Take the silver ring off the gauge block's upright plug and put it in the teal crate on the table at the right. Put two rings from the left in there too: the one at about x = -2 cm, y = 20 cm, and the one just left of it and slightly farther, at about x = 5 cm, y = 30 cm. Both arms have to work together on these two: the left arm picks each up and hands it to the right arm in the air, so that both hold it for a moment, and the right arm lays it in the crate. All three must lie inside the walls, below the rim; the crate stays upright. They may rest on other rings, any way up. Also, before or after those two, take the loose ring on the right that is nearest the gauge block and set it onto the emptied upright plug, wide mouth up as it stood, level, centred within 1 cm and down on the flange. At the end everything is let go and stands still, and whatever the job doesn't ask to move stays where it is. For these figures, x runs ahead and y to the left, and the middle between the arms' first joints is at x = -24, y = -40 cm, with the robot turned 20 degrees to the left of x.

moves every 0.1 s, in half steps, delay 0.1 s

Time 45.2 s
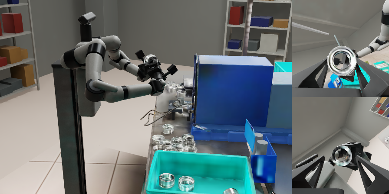C519 R508603687488455588542578546089e441611601 L503601693510446417419545461068e447621797

L496492498
L498496498
L498496498
hold
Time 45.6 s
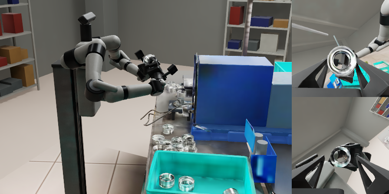C519 R508603687488455588543578546089e441611601 L503601693509446417419545462068e448621797

hold
hold
hold
hold
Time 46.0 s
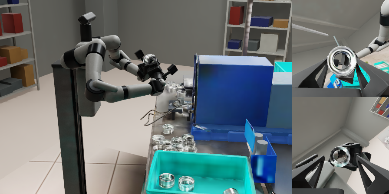C519 R508603687488455588543578546089e441611601 L502600693509445417420546462068e448621797

hold
R493496511
R486494522
R490498517
R491504513
R491502513
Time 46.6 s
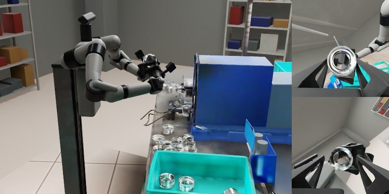C519 R506601691487454588544577547089e441612601 L502600693509445417420546462068e448621796

R489500515
R495502509
R497504506
R495504509
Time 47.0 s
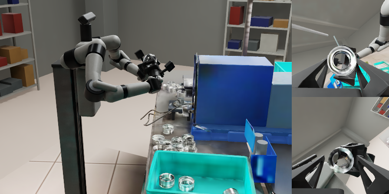C519 R505600693487454588544577546089e441612601 L503600693509445417420546462068e448621796

R495504509
R495502509
R495502509
R495502509
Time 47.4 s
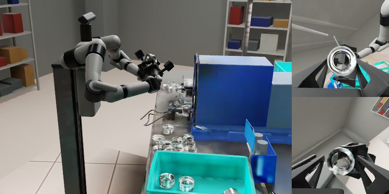C519 R504600695487454588544577546089e441612601 L503600693509445417420546462068e448621796

R498504504500502502461
R500506500500502502461
R498506500500500502475
R500504498500500502483
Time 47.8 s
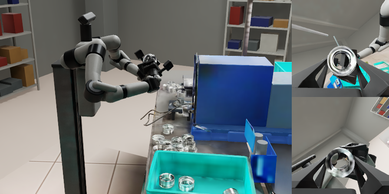C519 R503600696488454588544577546068e440612601 L502600692509445417420546462068e448621796

R500504500498500502483
R500504498500500502483
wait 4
L500500500500498500522
L500500500500498500522
L500500502500500500519
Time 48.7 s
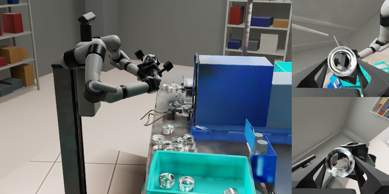C519 R503601695489454588543578546068e440612601 L502600693509445417420545461078e448621796

R500494502 L500506500
R500494502 L500506500
R500494502 L500506498
R500496502 L500504500
